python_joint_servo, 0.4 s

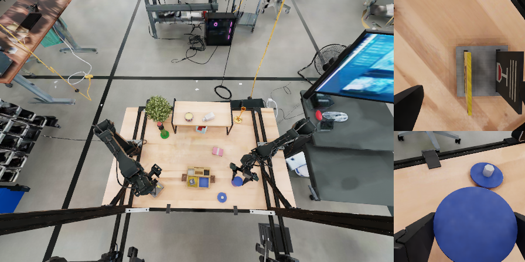R joints 28 67 15 14 -27 -29, -199 -239 74, -71 41 -58, 41 90 14, 60. L joints -49 82 63 -57 -3 -11, -221 271 134, -14 -18 -97, -79 62 0, 78. Camera -302 11 1037, 42 1 -91, 1 -100 0
right.servo_j([0.497, 1.173, 0.265, 0.239, -0.464, -0.500])
right.gripper.move(0.060)
left.servo_j([-0.858, 1.439, 1.107, -1.001, -0.046, -0.199])
left.gripper.move(0.078)

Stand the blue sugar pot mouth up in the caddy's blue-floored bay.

right.servo_j([0.423, 1.242, 0.367, 0.414, -0.529, -0.821])
right.gripper.move(0.048)
left.gripper.move(0.079)
